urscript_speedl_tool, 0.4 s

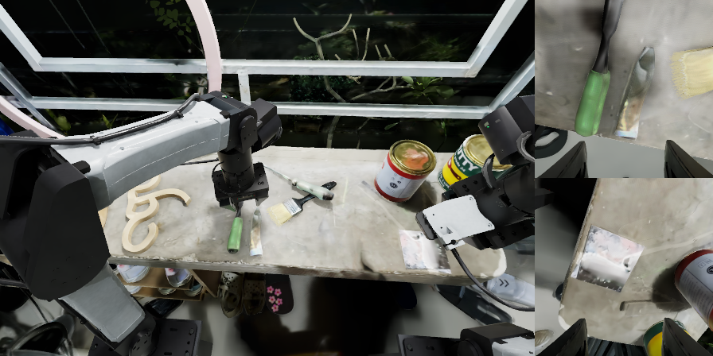R 306 435 195, -3 99 17, -34 -17 93, 47. L -69 514 286, 0 100 -4, 98 1 22, 50. Camera 629, -3 83 56, 100 4 0

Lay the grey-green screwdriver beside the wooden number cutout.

speedl(in_tool([0.000, 0.000, 0.000, 0.00, 0.00, 0.00]), a=5) # right
rq_move(131) # right
speedl(in_tool([0.052, 0.087, -0.001, -0.05, -0.06, -0.41]), a=5) # left
rq_move(125) # left
